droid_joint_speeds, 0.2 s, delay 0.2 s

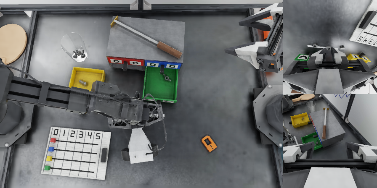R joints -29 -49 47 -3 40 2, 141 -220 265, 40 68 -62, 87 -50 1, 76. L joints -4 25 3 6 63 74, -14 23 31, 10 2 -100, -15 99 1, 18. Camera -127 -1 688, 29 1 -96, 0 -100 -1

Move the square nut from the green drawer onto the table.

[0.00, 0.00, 0.00, 0.00, 0.00, 0.00, 0.06, 0.00, 0.03, 0.01, 0.00, -0.04, -0.01, 1.00]
